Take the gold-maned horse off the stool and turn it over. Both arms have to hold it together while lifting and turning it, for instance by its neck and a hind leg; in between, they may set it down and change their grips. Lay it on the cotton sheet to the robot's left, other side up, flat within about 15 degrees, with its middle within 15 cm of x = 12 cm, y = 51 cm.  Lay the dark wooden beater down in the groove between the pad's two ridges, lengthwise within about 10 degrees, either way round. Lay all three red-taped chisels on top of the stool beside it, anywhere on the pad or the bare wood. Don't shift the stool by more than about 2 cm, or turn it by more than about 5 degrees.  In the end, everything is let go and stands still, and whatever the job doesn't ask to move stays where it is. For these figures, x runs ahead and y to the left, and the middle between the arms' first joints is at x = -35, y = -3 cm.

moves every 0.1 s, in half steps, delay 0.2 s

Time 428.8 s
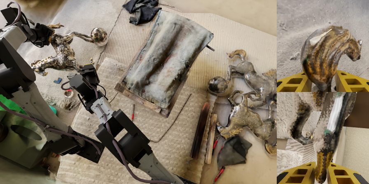C575 R437669330479538590490407536012 L385673374508577563550442565026

R502484545526500466490 L527504563528506467490
R503490543524498465490 L529512561526504466490
R503496543522498467490 L529520561524504467490
R502496537521498471490 L530514558523504469490
R500502529518498476490 L529516552520506474490
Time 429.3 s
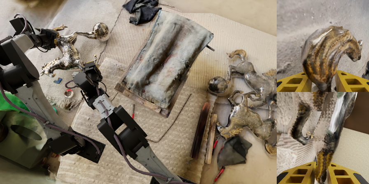C575 R438675337484534593472408528012 L385685379519569570536429561026

R498504523516498481490 L527510547517506479490
R498508521513498486490 L524510543516506483490
R498504515509498489490 L523502537515504488490
R496508509509498494490 L521500532512504491490
R496510507508498498490 L521500530511506495490
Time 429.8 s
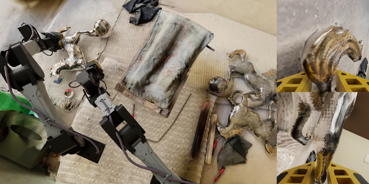C575 R438680340487530595459411522012 L387693383526562574526422557027

R495514505506498500490 L520500528509506495490
R495514504 L519500526508506498490
R497518503 L521504523508506498490
R496522501 L520508521508506498490
R498526501 L520512521506506498490
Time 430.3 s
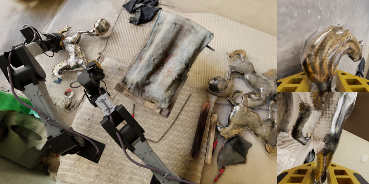C575 R438682341487528595458412520012 L387695384527560575525420555027

R498526501 L520514519504506499490
R498524499 L521510517504506499490
R499522498 L521510515
R499520498 L521508515
R499520498 L521508515
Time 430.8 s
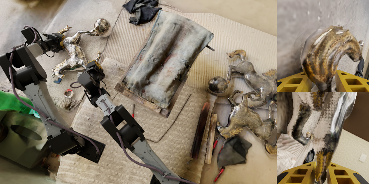C575 R438683341488527596457412519012 L387696385528559576525419554027

R499520498 L521508515
R499520498 L521508515
R499520498 L518506514
R499518498 L518506512
R499516498 L518506512
R501516496 L517504510
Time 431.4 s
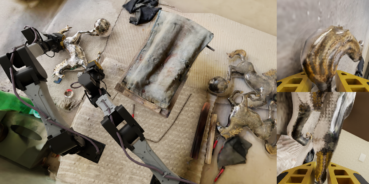C575 R438683342487526596458411518012 L387696386529558576525419553027

R501516496 L517504508
R501516496 L517504508
R499508498498500501490 L509502504500502500490
R500500500 L500500500
R500500500500500500537 L500500500500500500515
R500500500500500500537 L500500500500500500515
R502498499501502496526 L502500499500500500512
R504492501502502491500 L500504494
R507494502502502491500 L500504492
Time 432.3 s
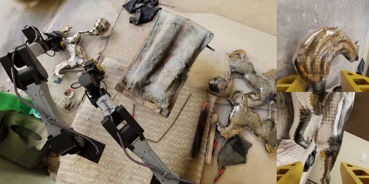C575 R437683342485525596462409518048 L387696387527559576526419553040

R507494502502502491500 L500504492
R506494500502502491500 L500504492
R508492492500504494500 L495496483
R509490481 L493488473
R512476461497510505500 L483470453
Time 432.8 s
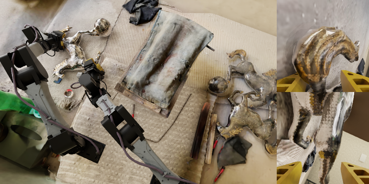C575 R437683341485525596459410517048 L387696387527558576526419553040

R517460448494516514500 L477452440
R521420438492526531500 L470424429
R522380436492534548500 L462398428
R530334444496540561500 L459376434508504500500
R538296457501544572500 L458358445513506503500
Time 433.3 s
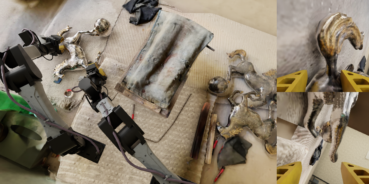C575 R442683332493534594464411529049 L386693375528562573523422558040

R553286465505546578500 L464356458516506504500
R563294466503546580500 L470362465516506506500
R574318461501544579500 L479386475514506505500
R585332460501542579500 L484406478511504503500
R597342461499540579500 L488430485511504501500
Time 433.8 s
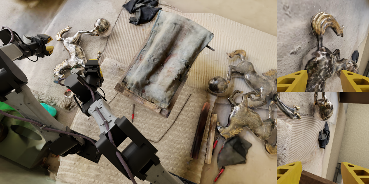C575 R452650324504540591505409540049 L381675366528562574524421557040

R608348462499540579500 L489444489509502502500
R614358461497536580500 L489452491508502500500
R612372455497534580500 L490452492508502500500
R614392448494530578500 L488452493509502502500
R618406445491528575500 L488450495511502501500
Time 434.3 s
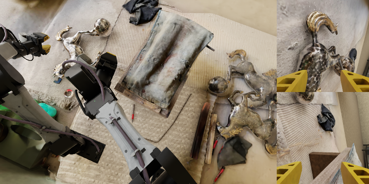C575 R475624317509550586549422540049 L381672365529562573524421557040

R622426440488526572500 L488454495509500502500
R622438438490524569500 L495470497506500500500
R623458433489522565500 L501490498
R620474430486520562500 L503506497
R617492427485518558500 L502510499
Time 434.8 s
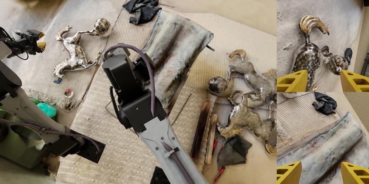C575 R505611307505560580581451532049 L379665365529558576525419553040

R612504424484516554500 L500506500
R605520420485514550500 L500506500
R601530421485512545500 L500506500
R592542419484512542500 L500506500
R588550420485512537500 L500506500
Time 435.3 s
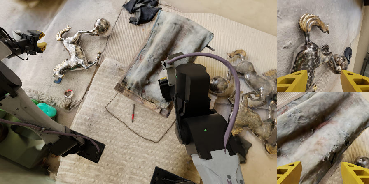C575 R536614293500571570596481519049 L379665364529558576525419553040

R580562420486512531500 L500506500
R576568421488512524500 L500506500
R570576421489514520500 L500506500
R568580421490514515500 L500504500
R564588423491518511500 L500506500
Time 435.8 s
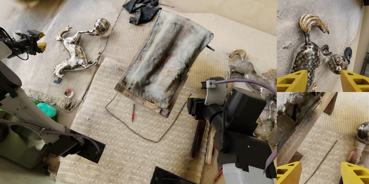C575 R560630277498580560600502501049 L379665364529558576525419553040

R561590425493520506500 L500504500
R553600428492524502500 L500504500
R547608427491526498500 L500504500
R537614432491528496500 L500504500
R531620431486530495500 L500504500
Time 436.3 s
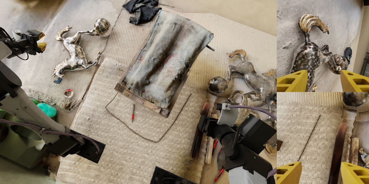C575 R575650262506584554598505481049 L379665364529558576525419553040

R518606445489524497500 L500504500
R509590458491518498500 L500504500
R504564476494512500500 L500504500
R499550488494508502500 L500504500
R498528492496506501500 L500504500
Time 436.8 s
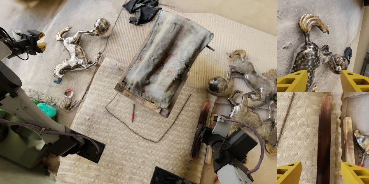C575 R581670254515586549595501469049 L379665364529558576525419553040

R495514491
R495506491
R496504493
R496504493
R494504493
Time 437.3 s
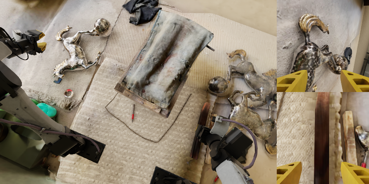C575 R581674253516587547594501467049 L379665364529558576525419553040

R496504493
R497500497
hold
R501496502
R501496502
R501494502
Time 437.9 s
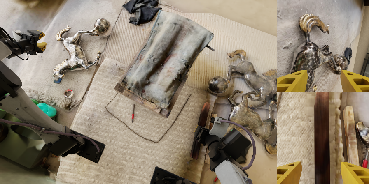C575 R581675252516587546594501466049 L379665364529558576525419553040

R501496502
hold
hold
hold
R500510500
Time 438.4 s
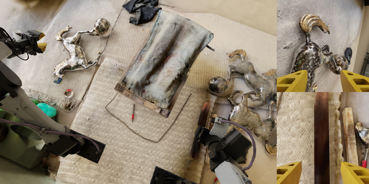C575 R581674252516587547594501466049 L379666364529558576525419553040

R500522500
R498542499
R494560491495498505500
R491570488493496506500
R491570488493496506500
R489562489494496508500
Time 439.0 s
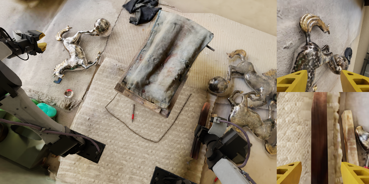C575 R582680254519585549594499466049 L379666364529558576525419553040

R487556489494496508500
R489544491495498505500
R489536491495498505500
R489526491495498505500
R492518492497498505500
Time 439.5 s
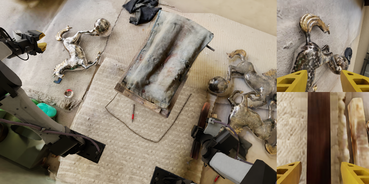C575 R582689253518586548594499466049 L379666364529558576525419553040

R494514493
R494514493497498505500
R492512494497498505500
R492512494497498505500
R495508495
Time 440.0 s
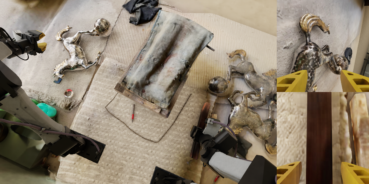C575 R581690253517586548594500466049 L379666364529558576525419553040

R498506499
hold
hold
hold
hold
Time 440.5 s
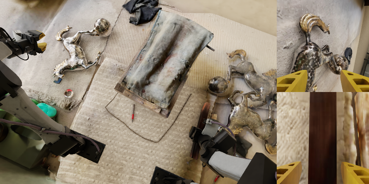C575 R580691252515587547595501467049 L379666364529558576525419553040

hold
R502498501500500500460
R502498501500500500460
R502498501500500500472
R501498502500500500472
R501498502500500500472
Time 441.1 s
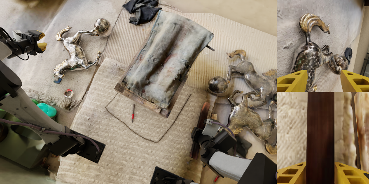C575 R580691252515587547595501467030 L379666364529558576525419553040

hold
hold
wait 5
R501490502
R500480500
R500466500
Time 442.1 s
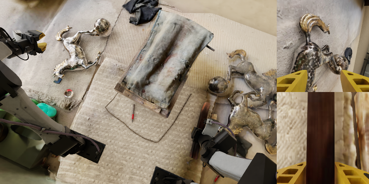C575 R580691252515587547595502467030 L379666364529558576525419553040

R505454505
R509436512507500494490
R515424519510500491490
R519410530511500489490
R521400538511500489490
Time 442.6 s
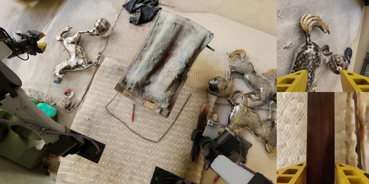C575 R577683249511590543594504467030 L379666364529558576525419553040

R515390546511502489490
R510384553511504489490
R502376568509510487490
R498370575506516486490
R491368588506520486490
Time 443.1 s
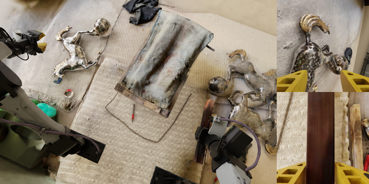C575 R575666254511590542595503469030 L379666364529558576525419553040

R488370592506526486490
R481376598506530486490
R477386599507530488490
R473402599505532488490
R469410600508530490490
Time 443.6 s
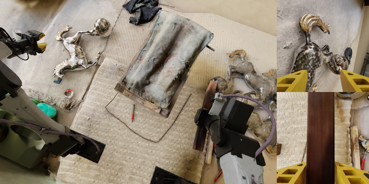C575 R567642270517591538593498464030 L379666364529558576525419553040

R464418605510528491490
R462422606512526491490
R458430605512522492490
R454436606514520492490
R450444607515518494490
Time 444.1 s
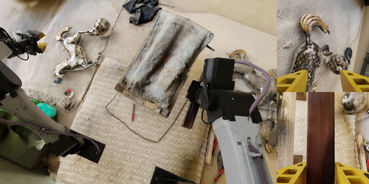C575 R556628289522591534590495456030 L379666364529558576525419553040

R446452608517516495490
R444462606518514497490
R440470606518512497490
R439488602515510496490
R438502600515508496490
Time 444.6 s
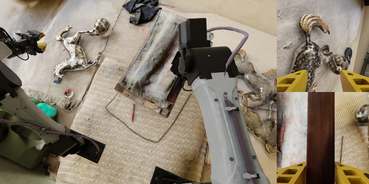C575 R543620308523590538588498452030 L379666364529558576525419553040

R455528579511508495490
R470546558509508494490
R490544538509508494490
R501534525511508493490
R507532511506506492490
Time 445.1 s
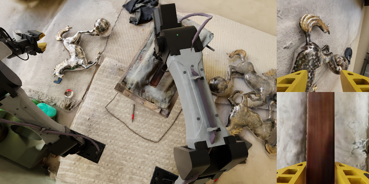C575 R532627322522589541587501451030 L379666364529558576525419553040

R507530502502506491490
R505512505504504493490
R505506503504504493490
R505504503504504493490
R504504501503504495490
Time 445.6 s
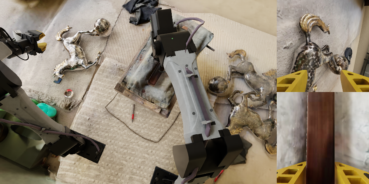C575 R532631323523588542587501450030 L379666364529558576525419553040

R504504501503504495490
R504502501503504495490
R504502499503504495490
R504502499
R504502499
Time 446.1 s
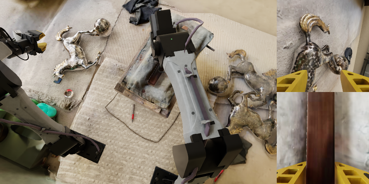C575 R532631323524587542587500450030 L379666364529558576525419553040

hold
hold
hold
hold
hold
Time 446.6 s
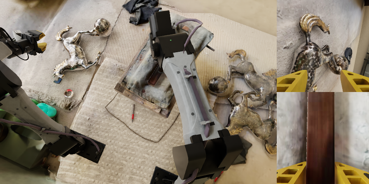C575 R533631323526587543586499449030 L379666364529558576525419553040

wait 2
R500500500499500502490
hold
R500500500499498504516
R500500500499498504516
R498500501499498504514
R496498499
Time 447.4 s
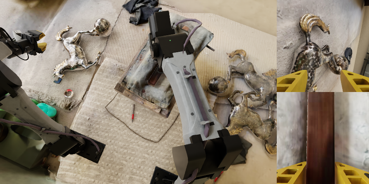C575 R533632323527586543586499449044 L379666364529558576525419553040

R496498501
R496498501
R495480497
R496460493
R494440491
